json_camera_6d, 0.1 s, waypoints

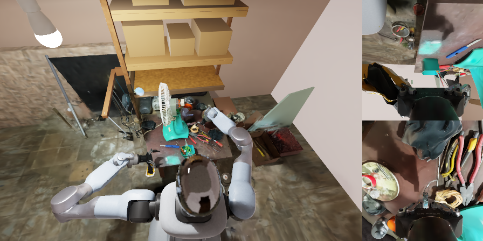R 188 27 1451, -22 27 94, -58 74 -35, 14. L -146 280 1147, 85 6 52, -30 -76 58, 103. Camera 1216, 2 -62 -78
{"right": {"position": [0.188, 0.027, 1.451], "rotation": [0.784, 0.621, 0.008, -0.580, 0.737, -0.347], "gripper": 0.014}, "left": {"position": [-0.146, 0.280, 1.147], "rotation": [-0.427, 0.649, 0.630, -0.296, -0.758, 0.581], "gripper": 0.103}}

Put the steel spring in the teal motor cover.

{"right": {"position": [0.168, 0.083, 1.372], "rotation": [0.819, 0.543, 0.183, -0.410, 0.779, -0.475], "gripper": 0.000}, "left": {"position": [-0.146, 0.280, 1.147], "rotation": [-0.425, 0.649, 0.632, -0.295, -0.759, 0.581], "gripper": 0.103}}
